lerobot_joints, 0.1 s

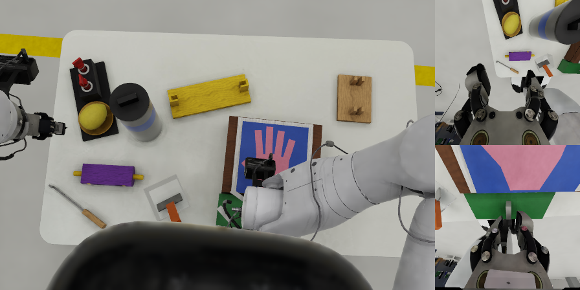R joints 14 -77 -55 -118 97 37 -21, 216 -102 99, 0 0 -100, -2 -100 0, 27. L joints -72 -54 98 -121 -56 11 -23, 344 357 291, 18 0 -98, 1 -100 0, 78. Camera 170 -9 1092, 20 2 -98, 8 -100 0
{"right_j1.pos": 14.2, "right_j2.pos": -76.8, "right_j3.pos": -54.8, "right_j4.pos": -117.6, "right_j5.pos": 97.2, "right_j6.pos": 37.4, "right_j7.pos": -21.4, "right_grip.pos": 22, "left_j1.pos": -72.1, "left_j2.pos": -54.2, "left_j3.pos": 97.8, "left_j4.pos": -121.1, "left_j5.pos": -56.2, "left_j6.pos": 10.9, "left_j7.pos": -23.5, "left_grip.pos": 63}

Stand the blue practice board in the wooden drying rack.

{"right_j1.pos": 19.2, "right_j2.pos": -71.0, "right_j3.pos": -56.1, "right_j4.pos": -123.6, "right_j5.pos": 94.3, "right_j6.pos": 34.6, "right_j7.pos": -21.7, "right_grip.pos": 23, "left_j1.pos": -72.1, "left_j2.pos": -54.2, "left_j3.pos": 97.8, "left_j4.pos": -121.1, "left_j5.pos": -56.2, "left_j6.pos": 10.9, "left_j7.pos": -23.5, "left_grip.pos": 64}
